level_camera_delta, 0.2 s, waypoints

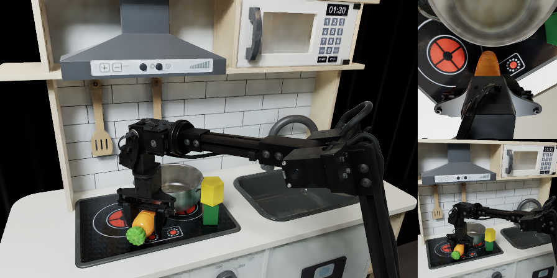R -93 325 430, 0 100 1, 97 0 -23, 37. Camera 352, 1 37 93, 100 -3 0

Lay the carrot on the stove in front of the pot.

R500507500499502500515
